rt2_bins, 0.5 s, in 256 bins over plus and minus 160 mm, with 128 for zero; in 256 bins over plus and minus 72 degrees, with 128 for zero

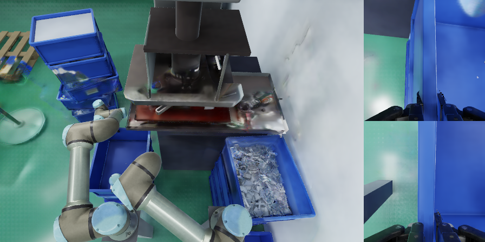R 235 322 -503, 4 -7 -100, 100 2 4, 14. L 715 493 -477, -17 -28 -95, -98 -1 18, 20. Camera -85 -12 935, 54 -2 -84, 1 -100 3

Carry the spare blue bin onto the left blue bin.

0 127 128 128 128 128 128 106 128 128 128 128 127 128 107
